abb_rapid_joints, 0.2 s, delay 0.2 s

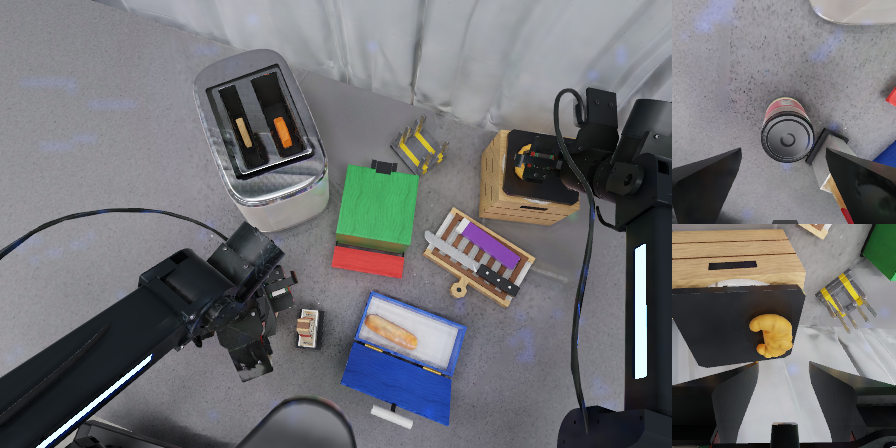R joints -2 137 127 -49 -18 -6, 586 -220 179, 47 29 -83, -21 95 22, 46. L joints -23 93 57 -50 -1 121, 263 147 124, 3 -1 -100, 59 -81 2, 73. Camera 245 5 797, 25 7 -97, 27 -96 0
T_ROB_R: MoveAbsJ [-2.5,137.1,127.1,-48.8,-18.0,-5.9], vmax, fine, tool0;
T_ROB_R: g_MoveTo 45.6;
T_ROB_L: MoveAbsJ [-22.7,93.2,56.8,-49.7,-1.2,121.4], vmax, fine, tool0;
T_ROB_L: g_MoveTo 73.3;

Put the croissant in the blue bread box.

T_ROB_R: MoveAbsJ [-2.3,138.4,127.7,-47.4,-17.5,-5.4], vmax, fine, tool0;
T_ROB_R: g_MoveTo 46.3;
T_ROB_L: g_MoveTo 73.7;
